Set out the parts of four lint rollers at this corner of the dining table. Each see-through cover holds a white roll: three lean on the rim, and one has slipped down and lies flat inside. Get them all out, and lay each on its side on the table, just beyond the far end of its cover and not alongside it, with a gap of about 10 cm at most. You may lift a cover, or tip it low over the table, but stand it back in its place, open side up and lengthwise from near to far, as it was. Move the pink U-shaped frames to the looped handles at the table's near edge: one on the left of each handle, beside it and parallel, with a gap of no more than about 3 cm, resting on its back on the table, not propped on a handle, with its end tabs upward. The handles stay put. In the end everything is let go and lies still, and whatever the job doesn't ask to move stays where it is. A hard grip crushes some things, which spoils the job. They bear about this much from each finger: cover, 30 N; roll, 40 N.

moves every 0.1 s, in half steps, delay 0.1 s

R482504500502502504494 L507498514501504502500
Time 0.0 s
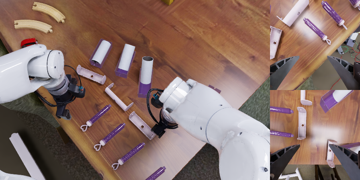C566 R529741327496599511566494575083e552610269 L446748343510599495490496401082e388646296

R463508497504504509494 L514498529501508502500
R434516491506506517488 L527496556504514503494
R417522488508508521488 L533494575505520506494
R426520489506506517488 L543490595508524507488
R444514489503504512488 L549490603506528508488
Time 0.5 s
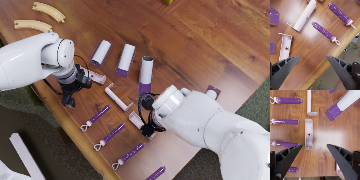C566 R517744326485597517570498571067e553612269 L451747356507600496479498402075e398642305

R471506496503502505488 L545492596506526508488
R489504496501500502488 L541494587505522506488
R496502497500500500492 L529496561503516505488
R496502497 L521496543503510505488
L511500519501504502488
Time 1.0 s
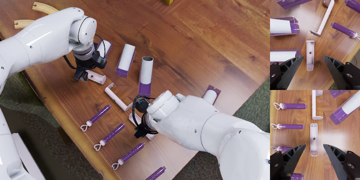C566 R512746326482597519571499570049e554614270 L461745376501600500460500408053e417640318

L503500507500502500492
hold
hold
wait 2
R500516500 L502516499
R500532500 L501532502
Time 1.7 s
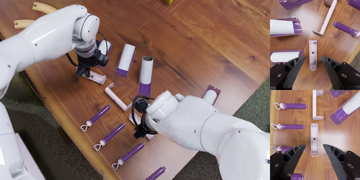C566 R511746325482597519571499570049e553615271 L462746378500600500459500409043e420641319

R503556501 L501556502500498500500
R505570502 L502570504
R504562498498500501494 L502560499500500500494
R504546500500500500494 L502542499500500500494
R504522503500500500488 L501520502500500500488
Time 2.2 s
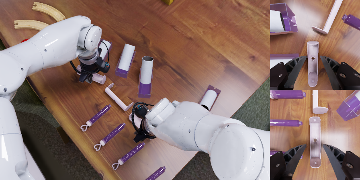C566 R511759325482596519571500571045e552623275 L462759379500600500459500409039e424646321

R503508501500500500488 L500506500500500500488
R504500503500500500488 L501500502502500499488
R504500503500500500488 L501500502502500499488
R504484503500498500488 L501484502500496500494
R505468502500496500488 L501468502500494500494
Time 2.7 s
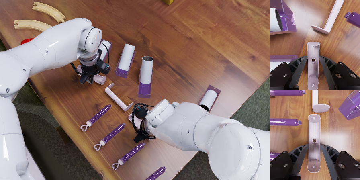C566 R511761325481596518571500571032e552624275 L462760378500600500460500408031e424647321

R504450503502482499494e515468484 L501450502500480500494
R501442502502466499494e511464481 L501442502502466499504
R499452503500470500494 L504452503501470497500
R500464504500478500504 L504466500499478498500
R500480504500488500500 L502482499500488500500
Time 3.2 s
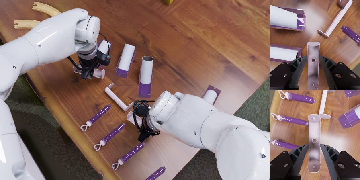C566 R511750325478597514555500584031e554618272 L462749379500600500480500402031e421643320

R501492506 L502492499
R502498504
hold
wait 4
R494498496500488500500 L498500487500488500500
R488500493500476500500 L499500474500476500500
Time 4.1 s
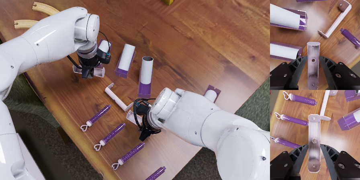C566 R511748325478597513550500586031e553617272 L462748378500600500485500401031e420642319

R475500485501458502500 L502500448499456498500
R468500480500442500500 L504500429499440498500
R464502475500432500500 L503500412499432498500
R461500474502426499500e477514511 L504500405499426498500
R460502472500424500500e479520512 L497504409498430501500
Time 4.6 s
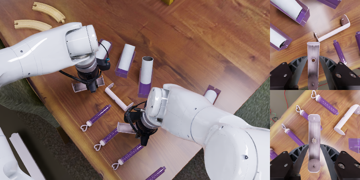C566 R504748320474597501503500600031e548618274 L463748364501600501532500405031e410641315

R450500473499424503500 L484508406498420505500e486442480
R456506477500430500500 L475536414496430506500e498462490
R458512478500436500500 L472562422495442509500e512476501
R470536483500456500500e495550518 L469572444494462510500e526488512
R480556490501476502500e512564521 L476564469495486509500
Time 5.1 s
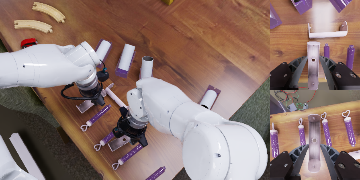C566 R495751314480597486443500582031e540623277 L464754351502600501567499425031e410633313

R484556490497492504500 L488532493500498504514
R489548496 L496510497500500500508
R497528499498500501514e519536507 Le520482504
R497510499500500500509e528524502 Le525476506
R492500502 L496482502501500502500
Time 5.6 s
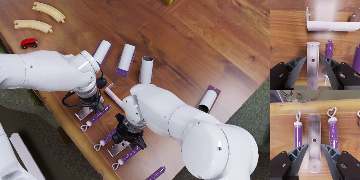C566 R494761313481597484437501577038e542634280 L462760348501600500570500428040e414632315

R492498497 L500466500504498498500
R499482498500506500500 L504432503508496494500
R499464498500510500500e528482493 L500410500508496494500e470440459
R512438506503520496500e541462485 L514408520516492488500e471440456
R519422507503530496500 L522416536525488484500
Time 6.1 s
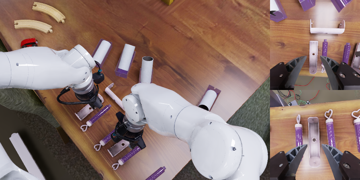C566 R494758313481597485440501580041e546633279 L462748348502600504571501429040e410625310

R553438515506544493500 L538448562537482476507
R586462519506554488500 L557474584547478469507
R614484521507562486500 L561492591551476467510
R627494524507568486500 L566500593551476467507
R632500522507570486500 L568506592551476467509
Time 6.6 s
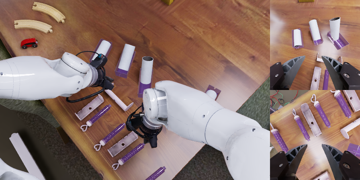C566 R513746318485599498485499599041e560622272 L476735371522585548584508447050e403626306

R630500522507570486500 L568510592551478467506
R630500522507570486500 L562512584546482471508
R631500524507570486500 L559514574542484476506
R618502519505564487500e528504484 L547510553532490483505
R606502518506558488500e515502490 L538510533521494488500
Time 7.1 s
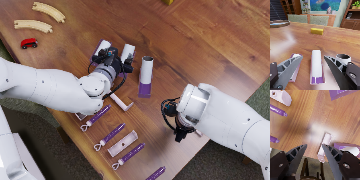C566 R543745324499600509542492591041e574621265 L490733394527550582594502467061e418638318

R583500516504540489500 L519506517510498493500
R561498511503528492500 L512504503
R527500505501514497500 L506500499
R509502500e493496503 L506498499
Re491494504 L506498499
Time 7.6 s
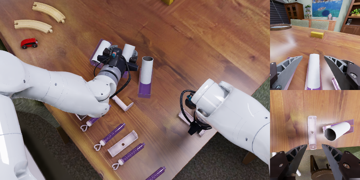C566 R561746327509599511569486571041e576622264 L494735398527541587595500470063e424643321

L504498500
hold
hold
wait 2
R500516500 L503516505
R500532500 L503532512
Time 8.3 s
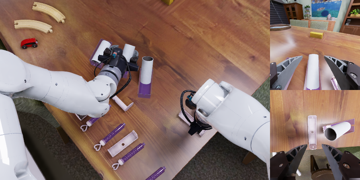C566 R561746327509599510569486571041e575622264 L494735398528541587595500469063e425644321

R497558499 L505556515501500502495
R499574498e481538529 L508568521500502500495
R498564496499500498494e479532525 L507562514498502501488
R505544496499500498494 L503544512500500500488
R502522499500500500488 L505520506500500500488
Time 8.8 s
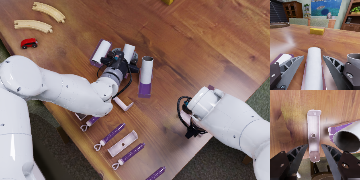C566 R560759327509599510569486571037e573628269 L495748402529540587595500469052e431652322

R502510499500500500488 L502508499498500501488
R501502502500500500488 L502500499500500500488
R500502500500500500494 L502500499500500500488
R499486498500502500494 L502500499500500500488
R501470497500504500494 L500502500500500500488
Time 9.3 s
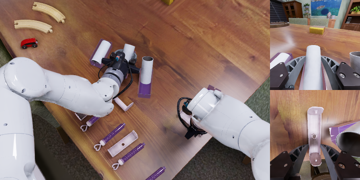C566 R561761327509599510569486571032e573630269 L496749403529541587595500469039e432654323

R503452501500520500504 L500488500500500500494
R501442502500536500500e488460493 L500476500500500500494
R498452505502530499500e480462496 L498454501500500500494
R504464505501520497500 L496444502500500500504
R504484498499512498500 L499448503
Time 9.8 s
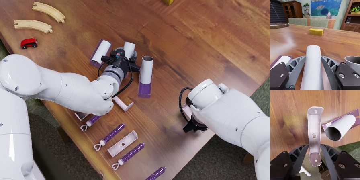C566 R560750327511599508582487555032e571623268 L496744403529541586595500468038e430650322

R503494501 L498462501
Re482488504 L497482499
Re482488504 L496494500
R505498502 L496500500
R503498501
